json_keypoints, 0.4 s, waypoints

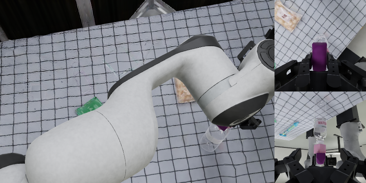R 435 -363 265, -58 63 -52, -73 -68 0, 85. L 350 -267 278, -1 0 -100, -82 -57 0, 28. Camera 121 15 1109, 38 -7 -92, -18 -98 0
{"right": {"points": [504.5, -438.0, 327.6, 473.1, -327.3, 265.2, 396.4, -398.4, 265.2]}, "left": {"points": [350.1, -267.2, 398.3, 329.8, -280.6, 278.3, 369.3, -252.8, 278.2]}}

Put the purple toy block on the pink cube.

{"right": {"points": [504.9, -438.2, 327.4, 473.5, -327.2, 265.4, 396.6, -398.7, 265.1]}, "left": {"points": [349.5, -267.3, 405.4, 317.6, -289.9, 285.1, 382.8, -244.0, 285.6]}}
